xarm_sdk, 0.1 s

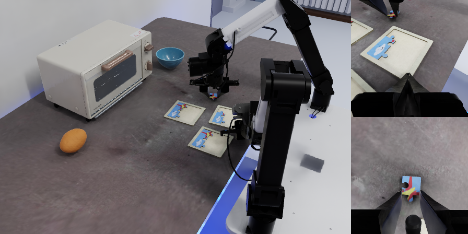R 345 -144 18, 13 -33 -94, -89 -45 3, 28. L 185 -23 14, 51 -65 -57, -78 -62 0, 0. Camera -95 876 758, 40 -69 -61, -86 -51 0
right.set_servo_cartesian([344.5, -144.3, 17.6, 178.3, -20.6, -62.9])
right.set_gripper_position(273)
left.set_servo_cartesian([185.4, -22.7, 14.4, 179.5, -55.5, -51.1])
left.set_gripper_position(0)

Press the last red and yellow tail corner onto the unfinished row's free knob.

right.set_servo_cartesian([338.1, -138.7, 30.6, 178.3, -18.6, -56.1])
right.set_gripper_position(172)
left.set_servo_cartesian([186.6, -23.6, 16.3, 179.6, -55.9, -51.0])
left.set_gripper_position(3)
